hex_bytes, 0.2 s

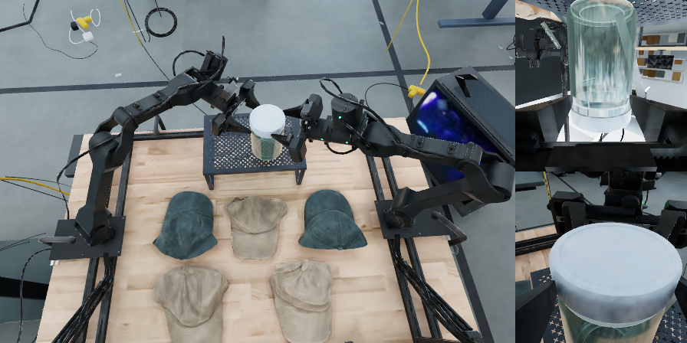R 60 659 465, -88 30 36, 38 0 93, 78. L -8 691 499, 84 18 -51, 51 3 86, 75. Camera 940, 0 90 44, 100 0 0

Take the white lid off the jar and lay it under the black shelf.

7FE84180197C81D7901A57F88097E17F08007F3155
